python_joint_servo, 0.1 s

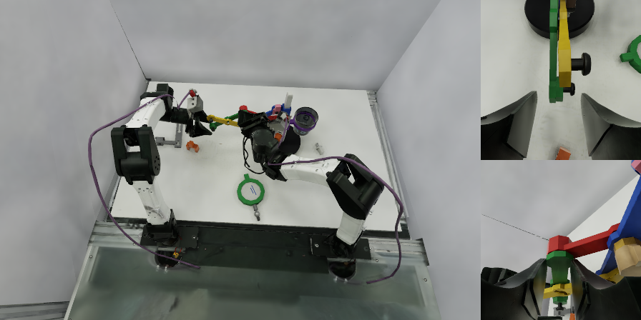R joints 53 106 61 44 41 60, 397 58 228, 98 18 0, 9 -50 -86, 28. L joints 4 111 87 -59 70 83, 389 193 163, 13 -93 -34, -99 -13 -1, 50. Camera -159 42 930, 47 3 -88, 6 -100 0
right.servo_j([0.917, 1.847, 1.071, 0.765, 0.719, 1.043])
right.gripper.move(0.028)
left.servo_j([0.076, 1.934, 1.517, -1.038, 1.218, 1.452])
left.gripper.move(0.050)

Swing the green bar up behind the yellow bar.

right.gripper.move(0.000)
left.servo_j([0.052, 1.895, 1.457, -0.940, 1.215, 1.375])
